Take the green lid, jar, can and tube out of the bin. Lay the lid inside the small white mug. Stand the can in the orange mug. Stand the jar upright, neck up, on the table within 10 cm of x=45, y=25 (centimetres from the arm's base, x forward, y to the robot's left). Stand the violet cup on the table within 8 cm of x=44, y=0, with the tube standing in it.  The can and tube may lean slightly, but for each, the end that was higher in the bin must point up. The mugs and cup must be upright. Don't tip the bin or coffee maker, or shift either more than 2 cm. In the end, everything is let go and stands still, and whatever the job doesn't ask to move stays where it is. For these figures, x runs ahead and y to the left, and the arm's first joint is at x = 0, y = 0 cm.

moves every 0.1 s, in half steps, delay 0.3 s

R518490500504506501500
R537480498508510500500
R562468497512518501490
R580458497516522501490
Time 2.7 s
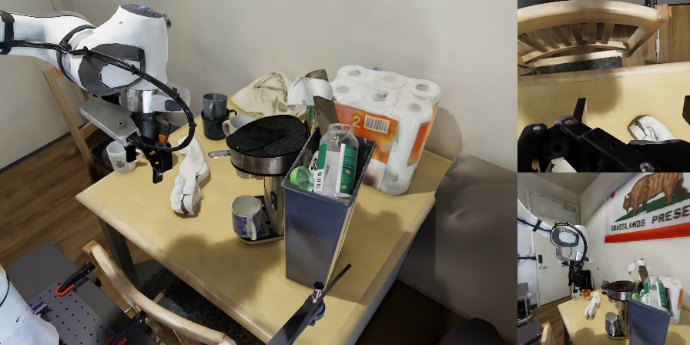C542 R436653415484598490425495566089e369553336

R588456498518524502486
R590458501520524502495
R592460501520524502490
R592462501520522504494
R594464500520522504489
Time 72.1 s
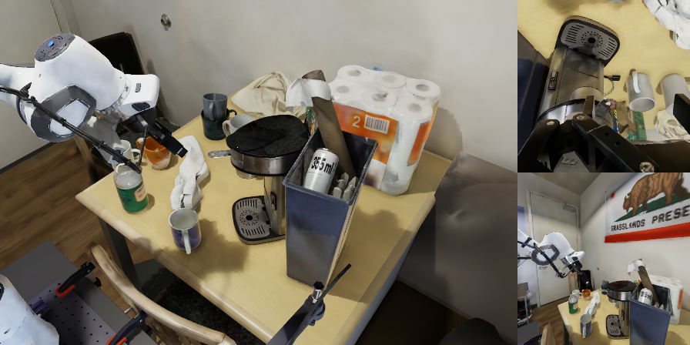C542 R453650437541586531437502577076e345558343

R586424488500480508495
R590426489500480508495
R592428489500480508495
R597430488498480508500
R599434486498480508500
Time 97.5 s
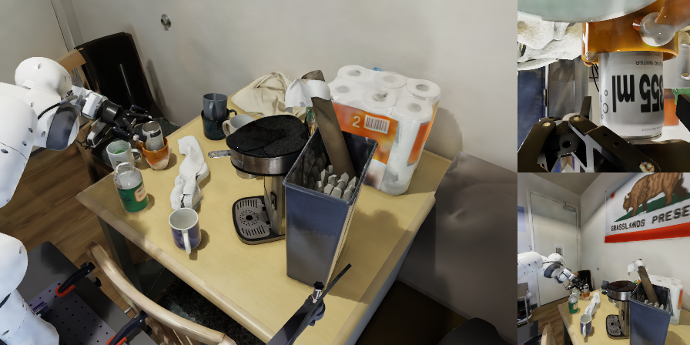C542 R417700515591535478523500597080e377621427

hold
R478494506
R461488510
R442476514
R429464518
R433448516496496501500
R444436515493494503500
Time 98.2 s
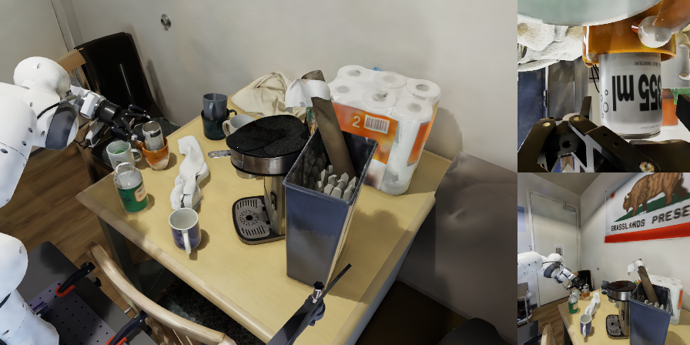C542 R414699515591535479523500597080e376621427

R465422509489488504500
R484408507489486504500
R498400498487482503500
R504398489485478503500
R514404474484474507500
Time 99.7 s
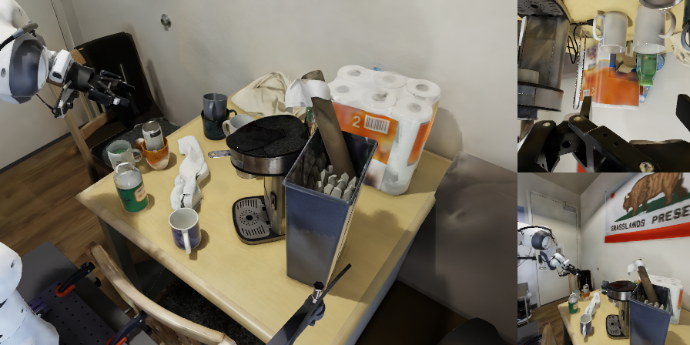C542 R411661505589545502492511599080e383576402

R545444422489470512500
R546442426490470510495
R548442430492470510495
R551440435492470509495
R552440437492470507500
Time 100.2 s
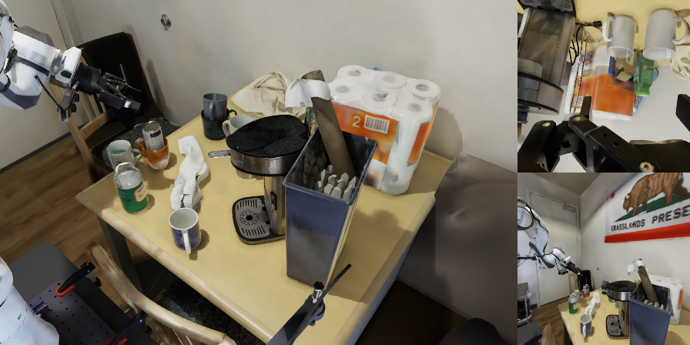C542 R421655490583554512477516596080e382560379

R555440442493470505500
R555440444493470505500
R556442449493470503500
R557442453493468503500
R557444455494468501500
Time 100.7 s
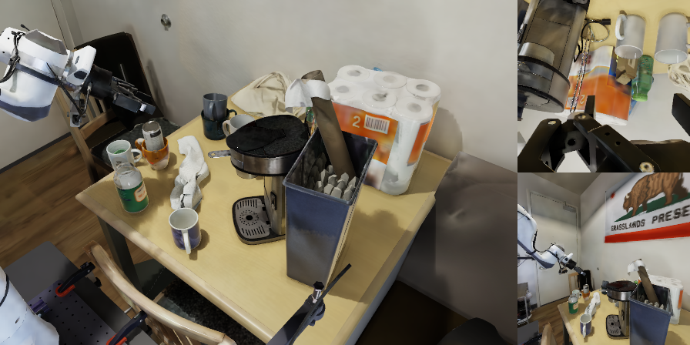C542 R433649476578559520462519591074e372554359

R558444457494468501500
R560444460494468501500
R562444460494468499500
R564444460494468499500
R566444461494468499500
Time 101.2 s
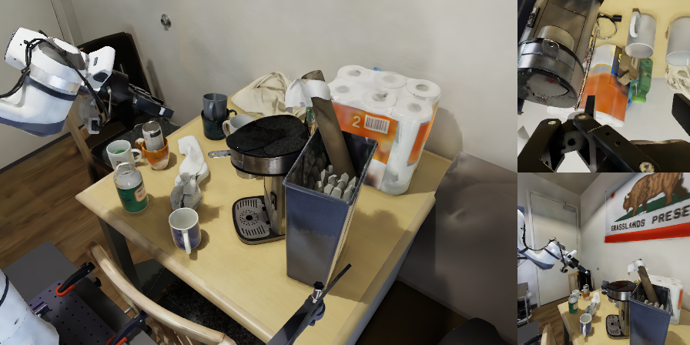C542 R445644464573563528449522584074e365553346

R566444461495468497500
R568444461493468496500
R568444461493468496500
R570446462493468496500
R569446466495468497495
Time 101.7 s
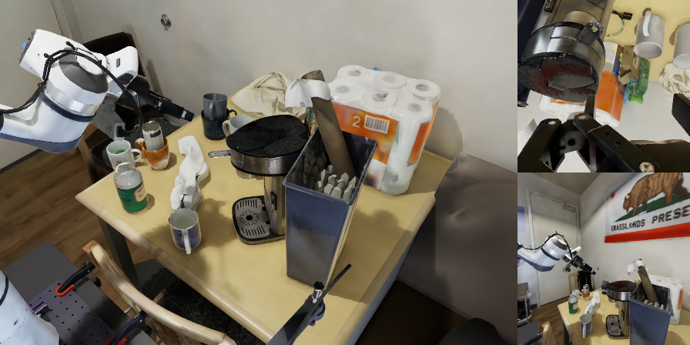C542 R458639452567566536437523574074e363554337

R568448468495468497495
R572452468493468494500
R576454469493466492500
R580454470496466491500
R585454473496468491500
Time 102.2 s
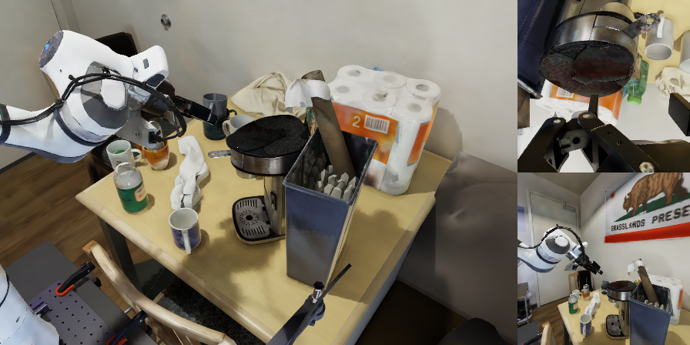C542 R471633441560568542427524564069e368555329

R593452475496468489500
R601450478497468487500
R607452480497468485500e580524460
R609454478497470485500e582528460
R612456481497470483500
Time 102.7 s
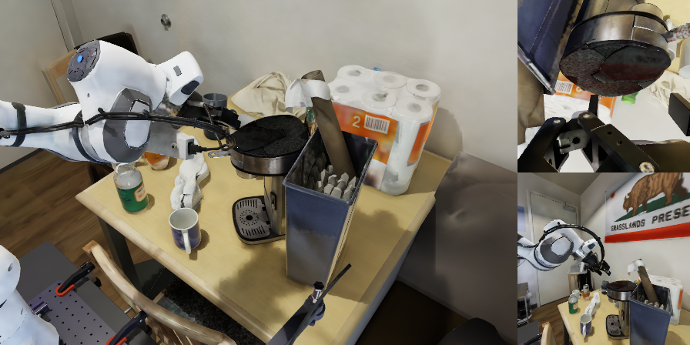C542 R484631432552569550418525551069e378558318

R614458481498470481500
R616460482498470481500
R619462480500470482500
R622464483500470482500
R626464484502470480500
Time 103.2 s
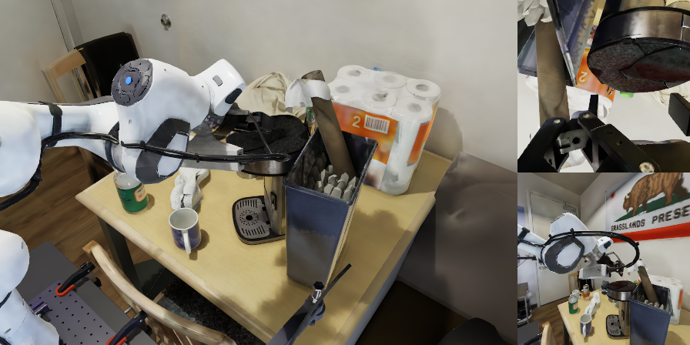C542 R499630426547566559412528538069e392563310

R626466486504472480495
R619466489504474480495
R604466491504478482500
R594466500504482482500
R587468506504486482500
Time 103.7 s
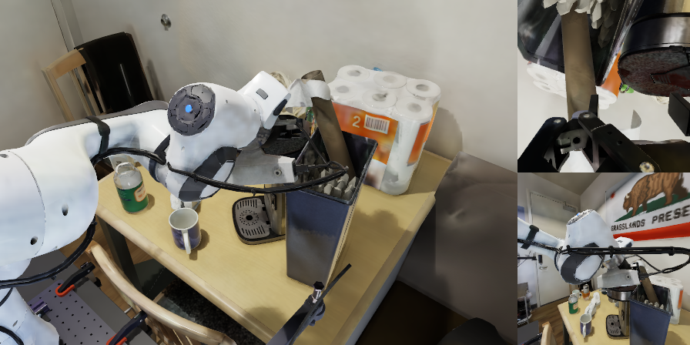C542 R515630422541562567409533526066e407574301

R580468507501488484500
R576470506499492484500
R571468503497494483500
R567468502497496483500
R563468501495498485500
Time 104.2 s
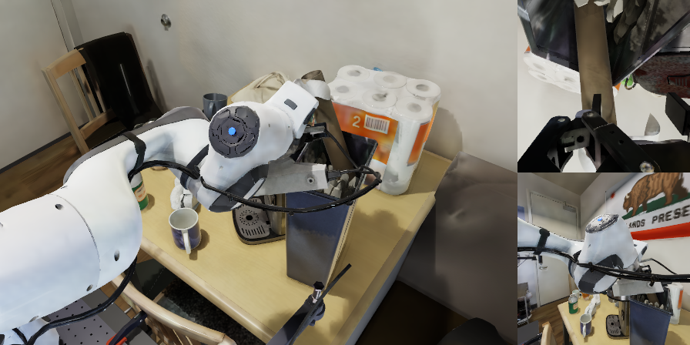C542 R524632423536558573408534519064e417584298

R563468503495498485500
R563468503495498485500
R559468500495498485500
R556466496495500485500
R555464489495500485500
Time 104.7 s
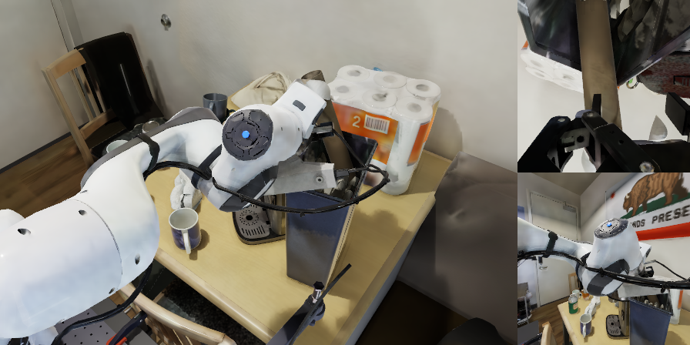C542 R526633426535557574407534517064e421587299

R554462487496500483500
R554462487496500483500
R554462487496500483500
R550464488495502487500
R539472488496502489500
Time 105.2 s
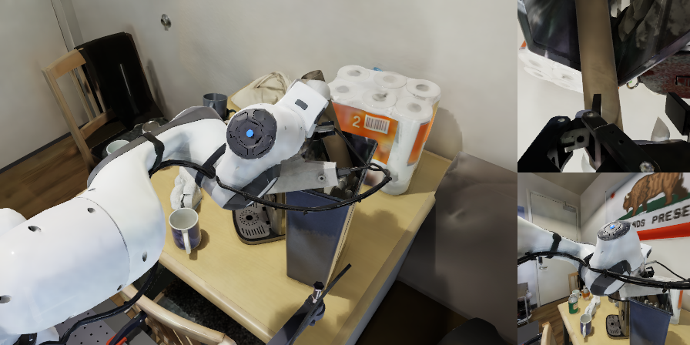C542 R527633427535557574407534517064e423587300

R527482489497502493500
R516492491
R506498493
hold
hold
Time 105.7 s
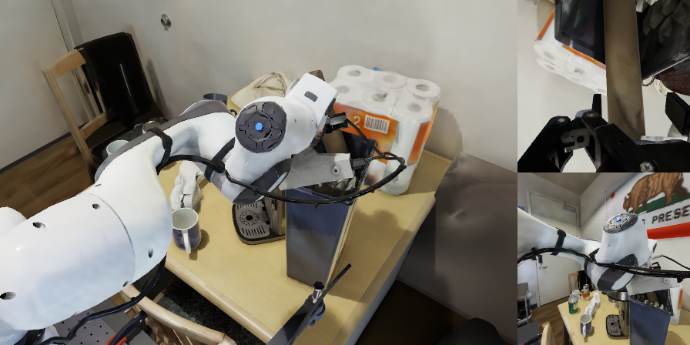C542 R533629426538556574410540516064e424587301

R496502499
R496502499
R496502499
R496502499
R496502499
R496502499
R496502499
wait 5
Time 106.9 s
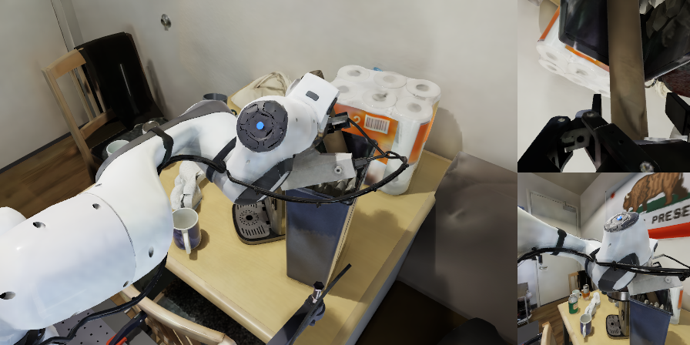C542 R534629426538556573410541516064e424587301

hold
R503504513500498500500
R506510530502494498500
R510516547502492498500
R516520561505490497500
R525518567505492497500
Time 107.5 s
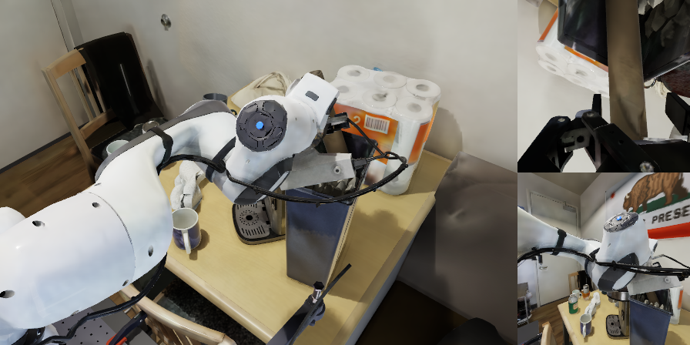C542 R533629426538556573410540516064e425587302

R531512564507494495500
R530506549507496495500
R530504543507496495500
R527502536505496495500
R525502534507498495500
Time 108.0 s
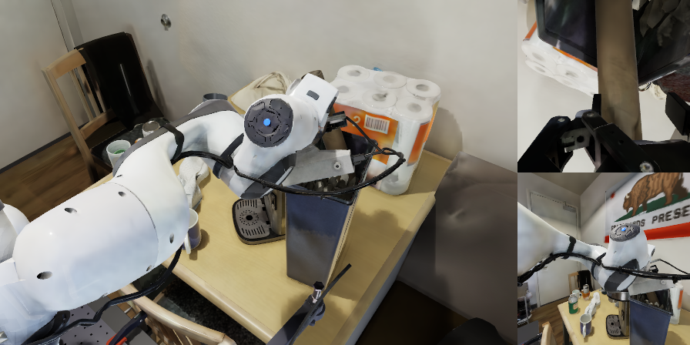C542 R534634434535557574409539513064e429588306

R522498529507498495500
R522498529507498495500
R522498529507498495500
R522500531507498495500
R520500531507498497500
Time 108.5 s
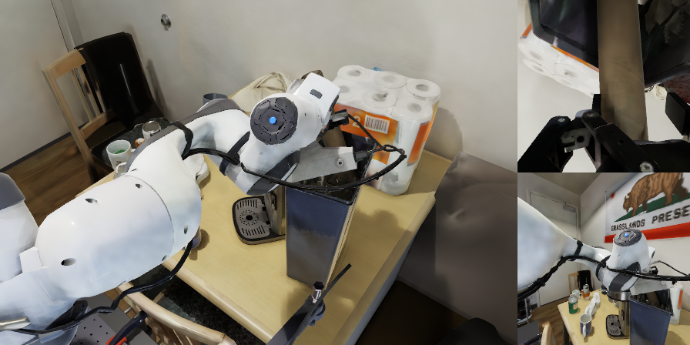C542 R535636438535557574409540513064e432589310

R520500531507498497500
R519498527507498497500
R518496522507498497500
R516494520507498497500
R517494518507498497500
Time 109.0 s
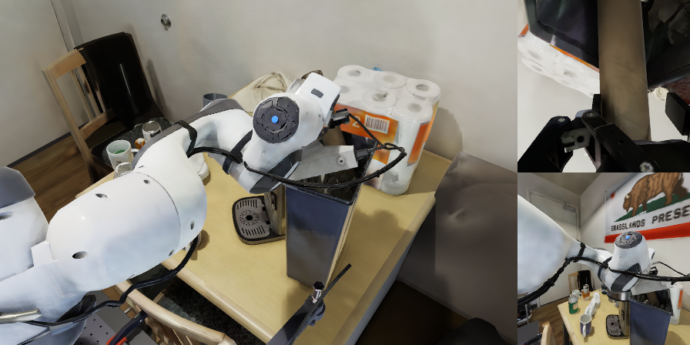C542 R536637440535557574409540512064e434589312

R517494518507498497500
R515494517507498497500
R513496515507498497460
R510498512504498499460
R505498505502498498460
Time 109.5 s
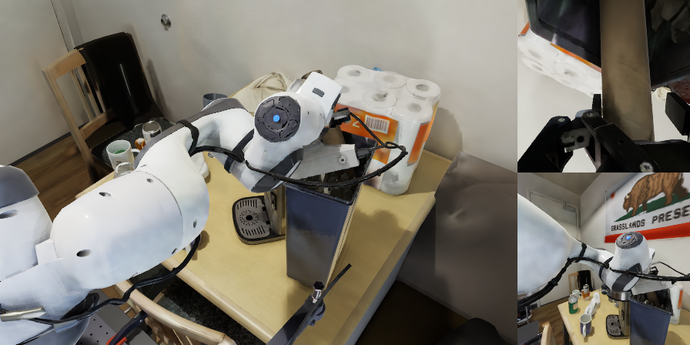C542 R537636441535557574409540512064e434590312

R502498500500498498460
R498498498498500498460
R498498498498500498460
R498498498498500498460
hold
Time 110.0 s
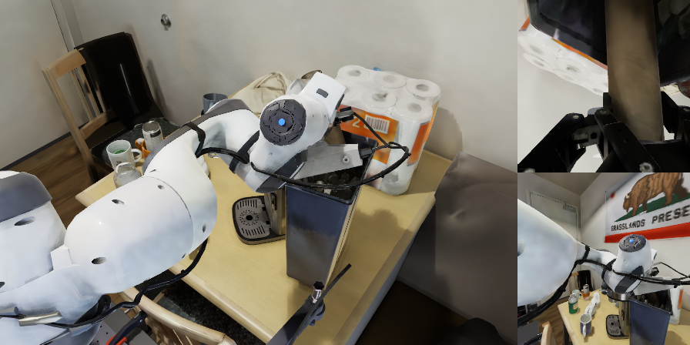C542 R539636443535554576409540513047e437592313

hold
hold
hold
hold
hold
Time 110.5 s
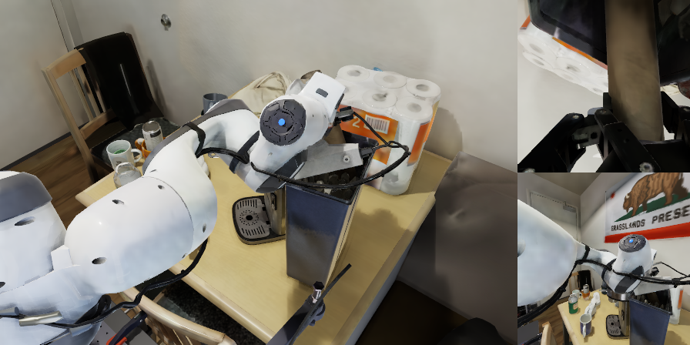C542 R539636443535554576410541513047e437592313

hold
hold
R497502497
R497502497
R497504497
R497504497
R497504497
R498504498
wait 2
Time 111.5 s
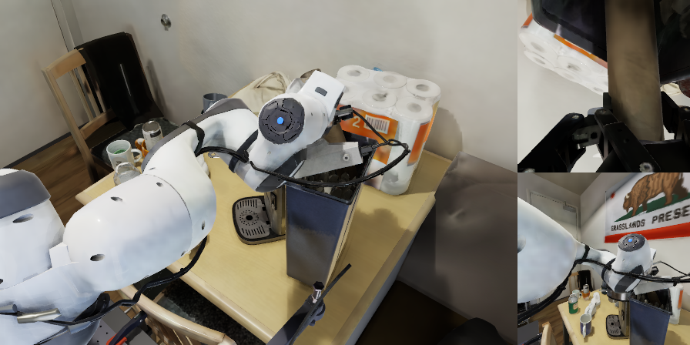C542 R539636443536554576410542512047e436592313

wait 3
R497482495
R496466491
R495450487
R491440484
R489436485
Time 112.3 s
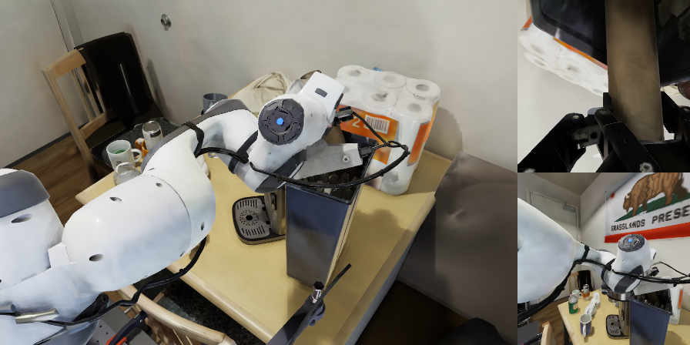C542 R539636443536554576410542513047e436591313

R489432485
R491422492
R495412497
R498402502
R501396506
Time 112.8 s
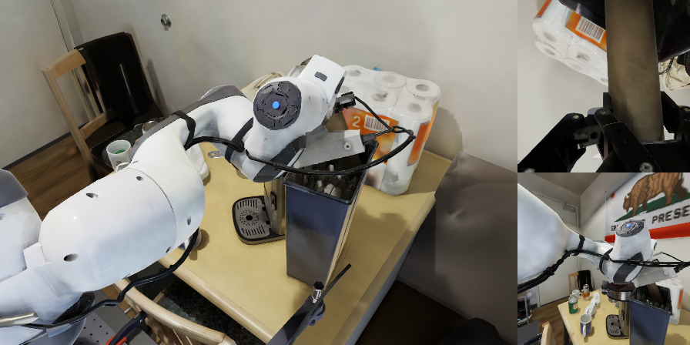C542 R538625440537553576411543514047e433588311

R499396506
R495396503
R476408489499494506490
R458420477500492510490
R439446460501490513490
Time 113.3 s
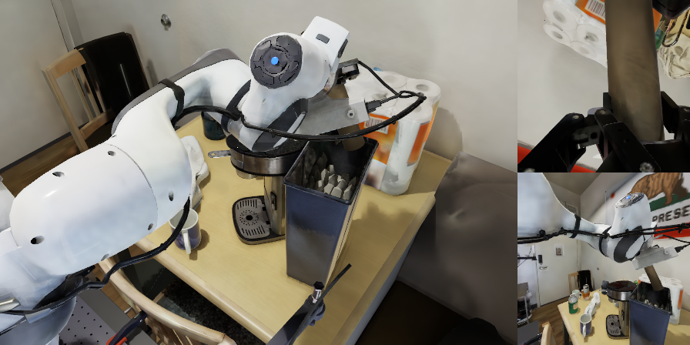C542 R537608441537553576411543514047e429584311

R425468449503490513490
R413486447505488515490
R403496447507486516490
R397496447509484516490
R394494449511482515490
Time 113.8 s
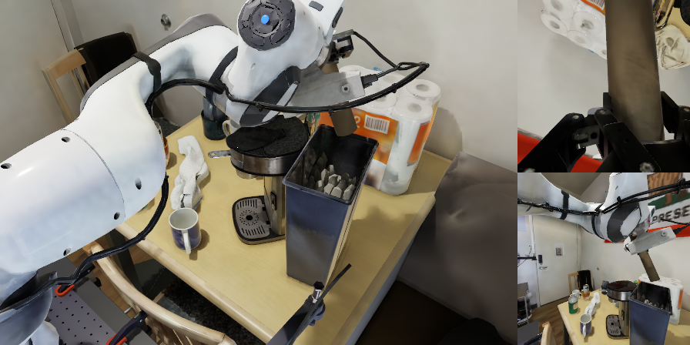C542 R530597437534556576409540511047e424581308

R392492450511482515490
R390490452513480515490
R389492454513480515490
R389496456514480513490
R388502462514480513490
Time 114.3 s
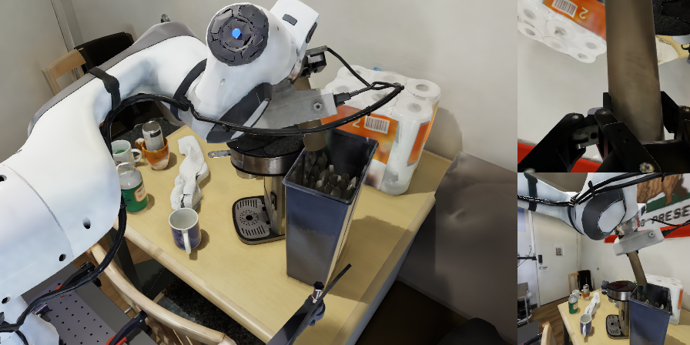C542 R515599428526558577406533507047e415583297

R385506465514480513490
R385512472514478513490
R387514476514478513490
R389520483514478513490
R392524487514480513490
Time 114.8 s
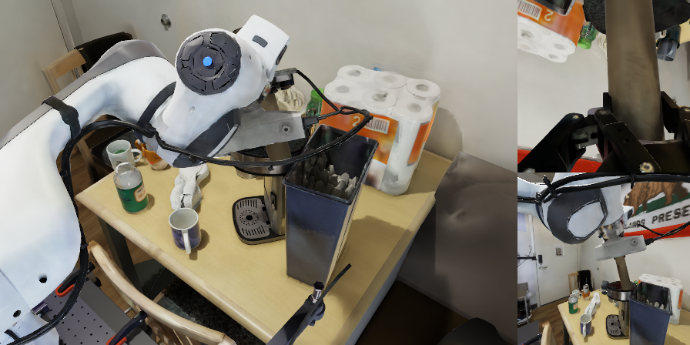C542 R499604421516558580403525501047e407589286

R397530494514480513490
R400532499514480511490
R407538505514480511490
R412542508514482511490
R419544514516482512490
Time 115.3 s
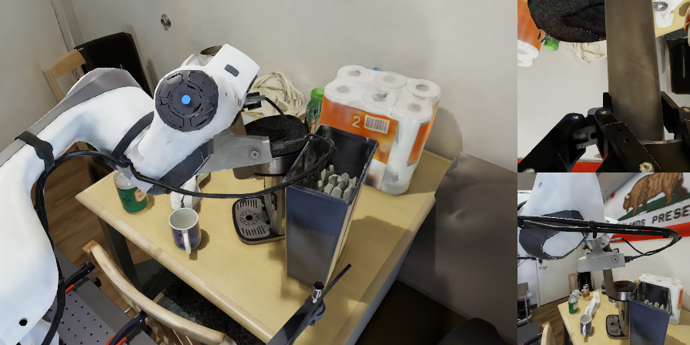C542 R482613420505558581402516494047e402596279

R424544519516482510490
R430544522517484508490
R431544524517484508490
R435544527517484508490
R438544530517484508490
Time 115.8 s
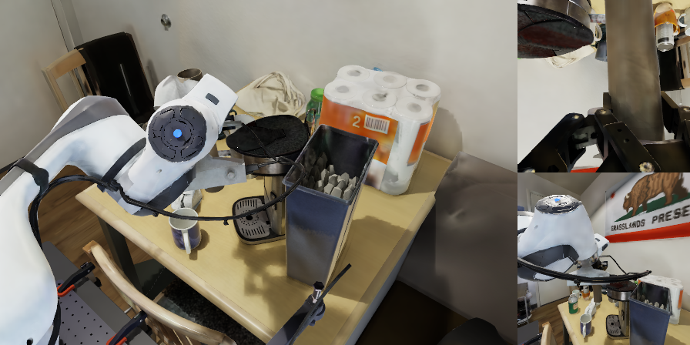C542 R468626423493557582401508487047e401602276

R443544535519484506490
R444542541519484506490
R449544546519484506490e543544501
R453546549519484506490
R462548543518486504490
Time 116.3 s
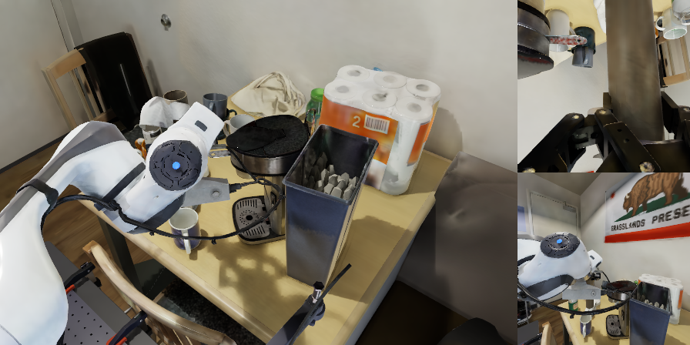C542 R457640427485555582402501481047e402605275

R474546535516490503490
R484538527512492501490
R492530519511494498490
R499524514509494494490
R502518511509494494490
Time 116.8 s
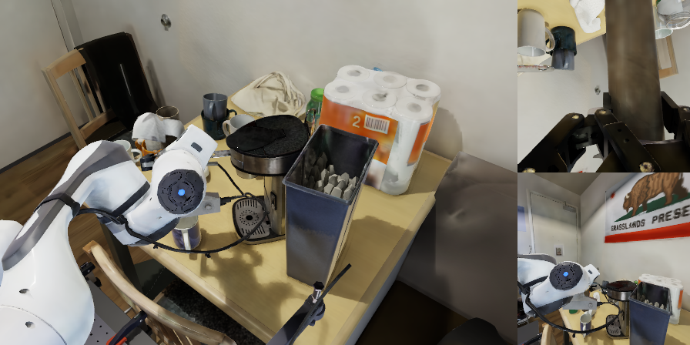C542 R449653434477549584403496476047e408609276

R504514509508494493490
R504510511508494493490
R504508511508496493490
R503508513508496493490
R504510511508496493490
